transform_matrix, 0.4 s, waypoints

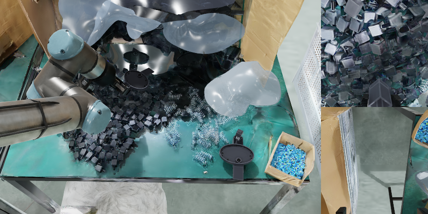R 372 -542 411, 47 -1 -88, 2 100 0, 88. L 587 183 95, 29 -29 -91, 70 72 0, 31. Camera -1 -4 842, 56 7 -82, 4 -100 -5
right matrix: -0.882 0.020 0.471 0.372 0.016 1.000 -0.012 -0.542 -0.471 -0.003 -0.882 0.411; gripper: 0.088
left matrix: -0.655 0.697 0.291 0.587 0.636 0.717 -0.286 0.183 -0.408 -0.003 -0.913 0.095; gripper: 0.031

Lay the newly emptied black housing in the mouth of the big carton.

left matrix: -0.863 0.309 0.399 0.693 0.281 0.951 -0.128 0.276 -0.419 0.002 -0.908 0.106; gripper: 0.000
